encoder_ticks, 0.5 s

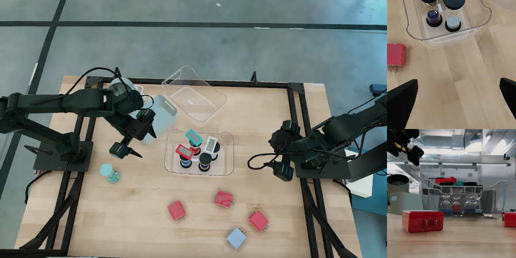R joints 29 54 56 -67 22 38, -34 -253 205, 16 53 -83, 96 -28 0, 79. L joints 12 70 59 -48 23 33, -12 159 189, -30 -53 -79, 88 -48 -1, 79. Camera -331 2 1014, 42 0 -91, 2 -100 1
2373,2657,2688,1283,2301,2482,79,2179,2849,2718,1499,2309,2420,79

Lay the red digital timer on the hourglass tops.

2373,2657,2688,1283,2301,2482,80,2184,2754,2716,1370,2289,2437,80
